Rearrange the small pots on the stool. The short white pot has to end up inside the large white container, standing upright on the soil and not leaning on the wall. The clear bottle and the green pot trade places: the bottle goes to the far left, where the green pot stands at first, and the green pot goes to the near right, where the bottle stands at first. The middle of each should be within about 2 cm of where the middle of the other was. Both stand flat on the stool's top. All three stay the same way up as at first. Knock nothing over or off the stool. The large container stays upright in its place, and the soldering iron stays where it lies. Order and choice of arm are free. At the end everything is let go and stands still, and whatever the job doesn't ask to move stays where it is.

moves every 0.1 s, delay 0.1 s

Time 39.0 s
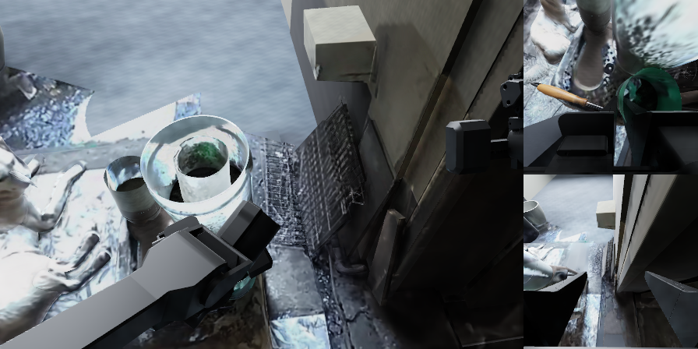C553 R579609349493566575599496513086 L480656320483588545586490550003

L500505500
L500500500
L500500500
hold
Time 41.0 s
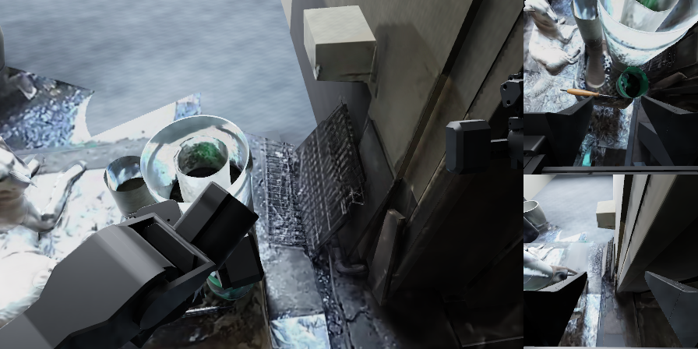C553 R579609349493566575599496513086 L479631310494587549594489532070

hold
hold
hold
hold
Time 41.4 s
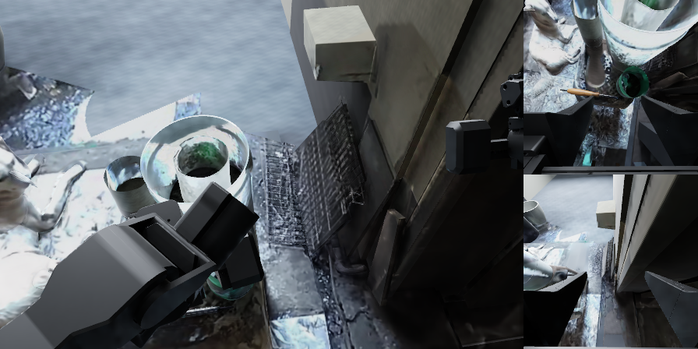C553 R579609349493566575599496513086 L479631310493587548594490532070

hold
hold
hold
hold
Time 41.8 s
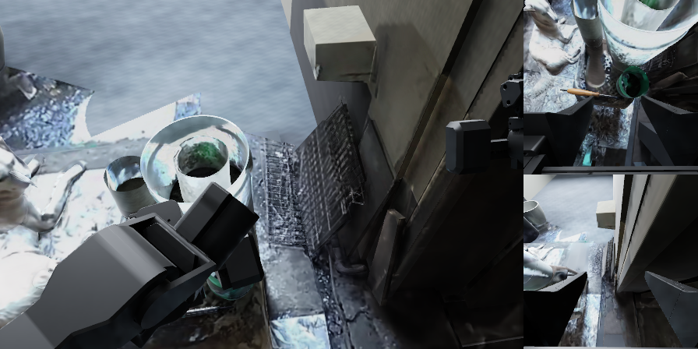C553 R579609349493566575599496513086 L479631310493587548594490532070

hold
hold
hold
hold
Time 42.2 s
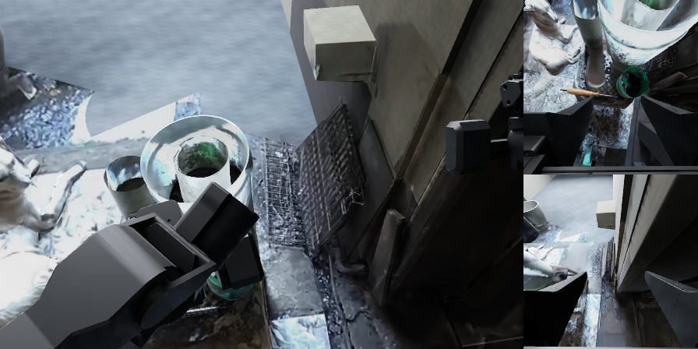C553 R579609349493566575599496513086 L479631310493587548594490532070

done
